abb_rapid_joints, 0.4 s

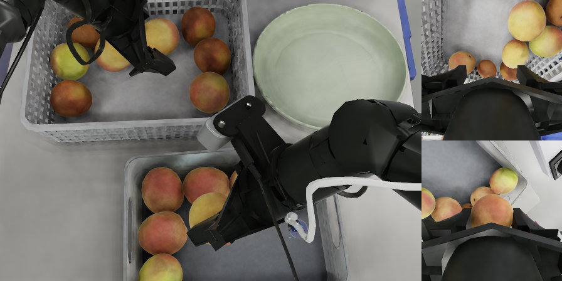R joints 34 92 -66 39 54 -28, 227 6 125, -3 60 -80, -70 56 45, 50. L joints -14 128 -120 -23 70 56, 488 96 99, 20 -42 -88, 91 42 1, 81. Camera 3 1 726, 47 2 -88, 1 -100 -2
T_ROB_R: MoveAbsJ [34.4,91.9,-66.5,38.9,54.1,-27.6], vmax, fine, tool0;
T_ROB_R: g_MoveTo 50.0;
T_ROB_L: MoveAbsJ [-13.9,128.0,-120.2,-22.6,69.9,55.8], vmax, fine, tool0;
T_ROB_L: g_MoveTo 81.2;

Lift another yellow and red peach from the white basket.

T_ROB_R: MoveAbsJ [36.9,94.7,-68.7,35.5,56.8,-14.0], vmax, fine, tool0;
T_ROB_R: g_MoveTo 45.7;
T_ROB_L: MoveAbsJ [-15.4,130.2,-124.9,-15.2,67.3,62.3], vmax, fine, tool0;
T_ROB_L: g_MoveTo 82.2;
